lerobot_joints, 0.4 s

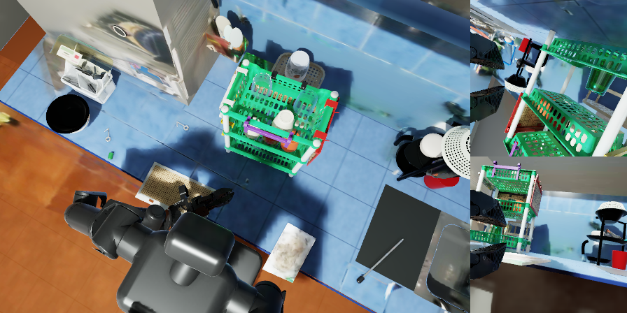R joints 47 -26 19 -61 -116 -10 94, 44 -350 46, 98 11 14, 16 -14 -98, 26. L joints 8 52 -61 -117 134 -12 -39, 297 23 163, 77 -63 7, 20 35 91, 26. Camera 124 -81 1435, 24 12 -96, 46 -89 0
{"right_j1.pos": 46.7, "right_j2.pos": -26.2, "right_j3.pos": 19.1, "right_j4.pos": -60.8, "right_j5.pos": -116.1, "right_j6.pos": -10.1, "right_j7.pos": 94.2, "right_grip.pos": 27, "left_j1.pos": 8.0, "left_j2.pos": 52.1, "left_j3.pos": -60.6, "left_j4.pos": -117.0, "left_j5.pos": 134.4, "left_j6.pos": -11.6, "left_j7.pos": -38.6, "left_grip.pos": 28}

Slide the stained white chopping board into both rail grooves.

{"right_j1.pos": 42.1, "right_j2.pos": -29.5, "right_j3.pos": 20.4, "right_j4.pos": -55.3, "right_j5.pos": -114.3, "right_j6.pos": 3.8, "right_j7.pos": 87.6, "right_grip.pos": 29, "left_j1.pos": 8.0, "left_j2.pos": 52.1, "left_j3.pos": -60.6, "left_j4.pos": -117.0, "left_j5.pos": 134.4, "left_j6.pos": -11.6, "left_j7.pos": -38.6, "left_grip.pos": 29}
